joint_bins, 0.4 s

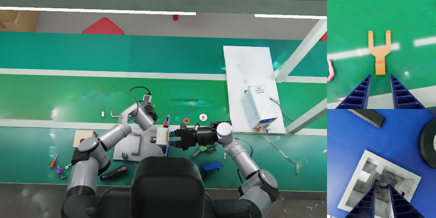R joints -33 -41 35 -75 -125 62 -37, 355 -25 152, 4 93 -36, -87 -14 -47, 24. L joints -59 22 -52 -59 37 62 48, 523 73 28, 42 -7 -90, -14 -99 1, 35. Camera 30 -11 1227, 41 0 -91, 3 -100 1

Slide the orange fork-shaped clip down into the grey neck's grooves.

128 128 128 128 128 128 128 58 126 121 128 144 129 119 134 84
